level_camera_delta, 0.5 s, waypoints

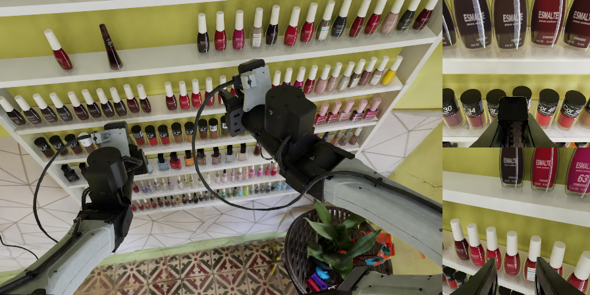R 19 412 429, -49 13 86, 87 -1 49, 31. L -231 552 403, -16 26 95, 99 -1 17, 16. Camera 677, 0 82 57, 100 0 0

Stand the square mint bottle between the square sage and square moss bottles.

R319412484495483498501 L412683485491502500494
